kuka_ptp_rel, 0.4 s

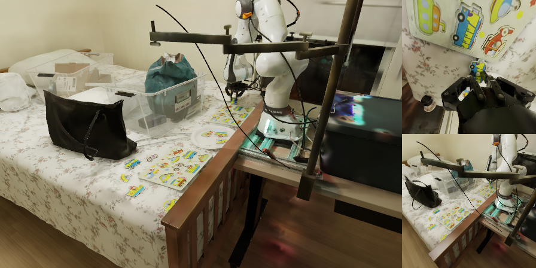R joints -38 35 -9 -135 -3 185 28, 368 -414 37, 12 -24 -96, 93 37 3, 29. Camera -228 1201 718, 41 -77 -49, -88 -47 0

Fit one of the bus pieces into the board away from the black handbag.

PTP_REL {A1 0.14, A2 -0.05, A3 -0.03, A4 -0.04, A5 0.20, A6 -0.01, A7 -0.11}
GRIP(28.4)
